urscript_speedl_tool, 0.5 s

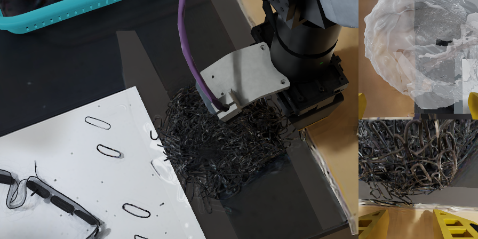R 113 854 390, -2 100 -1, -45 0 89, 38. L -452 580 176, -19 87 46, 92 0 39, 93. Camera 889, 0 92 39, 100 0 0

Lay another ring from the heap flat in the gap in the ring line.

speedl(in_tool([0.000, 0.000, -0.001, 0.01, 0.00, 0.00]), a=5) # right
rq_move(151) # right
speedl(in_tool([0.000, 0.000, 0.000, 0.00, 0.00, 0.00]), a=5) # left
rq_move(0) # left
